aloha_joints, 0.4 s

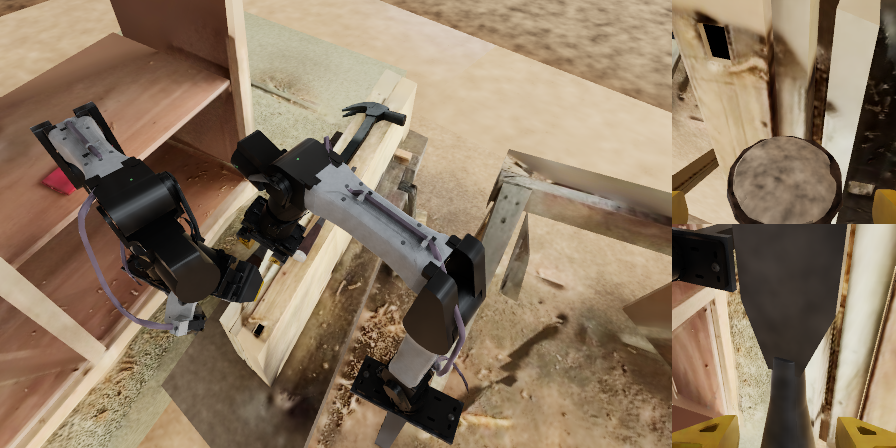R joints 76 87 94 -76 -12 75, 42 16 243, -13 38 -92, 4 -92 -38, 36. L joints -109 89 96 -88 -20 68, -41 16 243, 28 -27 -92, -3 96 -29, 70. Camera -253 -283 831, 55 28 -79, 46 -89 0
[-1.910, 1.555, 1.684, -1.529, -0.349, 1.195, 0.74, 1.330, 1.526, 1.633, -1.330, -0.205, 1.312, 0.39]

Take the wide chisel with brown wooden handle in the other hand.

[-1.893, 1.544, 1.656, -1.508, -0.346, 1.222, 0.32, 1.332, 1.526, 1.633, -1.330, -0.205, 1.314, 0.00]
